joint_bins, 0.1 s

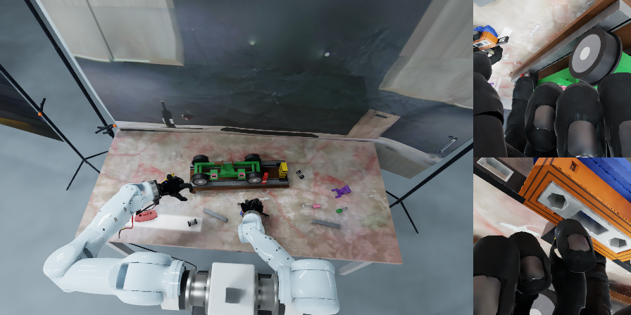R joints -88 -74 44 -98 -98 38 39, 396 -54 20, 10 24 -97, -93 36 0, 37, tips -36 -115 202, -10 -164 192, -7 -127 125, 12 -123 117, 18 -112 91. L joints 83 -17 -62 -100 24 -33 -3, 391 225 190, -26 -66 -70, 93 -37 1, 32, tips -12 126 211, 7 156 200, 4 121 123, 13 120 110, 28 119 94. Camera -91 -23 1274, 54 3 -84, 5 -100 0

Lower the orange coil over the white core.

128 128 128 128 128 128 128 143 122 132 127 123 122 131 128 128 128 128 128 128 128 128 128 135 133 127 129 128 131 137 182 121 122 129 122 135 131 128 128 128 128 128 128 128 128 128
